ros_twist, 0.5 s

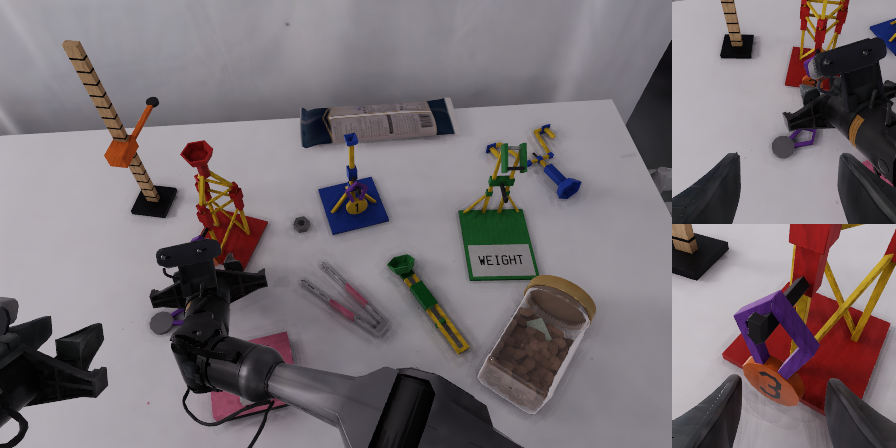R 418 202 31, 85 13 -51, 16 -99 0, 45. L 233 293 213, 78 -15 -61, -19 -98 0, 49. Camera 3 5 707, 58 1 -82, -4 -100 -4

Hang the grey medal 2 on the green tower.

right_twist: {linear: {x: -0.063, y: -0.036, z: 0.070}, angular: {x: -0.19, y: 0.10, z: 0.40}}
right_gripper: {position: 0.044}
left_twist: {linear: {x: 0.056, y: -0.004, z: -0.042}, angular: {x: 0.31, y: 0.44, z: -0.58}}
left_gripper: {position: 0.049}
